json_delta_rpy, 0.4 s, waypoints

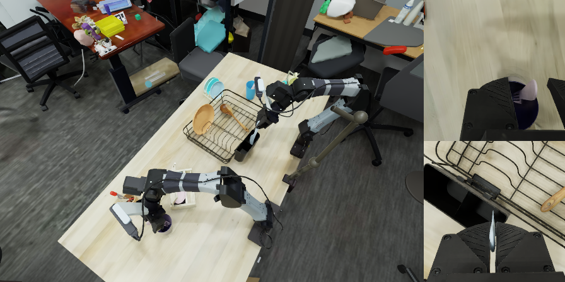R 230 -89 188, 42 38 -82, 48 -87 -15, 5. L 386 533 135, -1 49 -87, 96 -22 -14, 47. Camera 63 583 1060, 29 -46 -84, -85 -53 0

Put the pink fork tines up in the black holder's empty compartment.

{"right": {"position": {"x": 0.1, "y": 0.1, "z": 0.2}, "grip": 0.30}, "left": {"position": {"x": -0.1, "y": -0.4, "z": -0.7}, "rotation": {"roll": -0.1, "pitch": 0.0, "yaw": -0.1}, "grip": 0.05}}
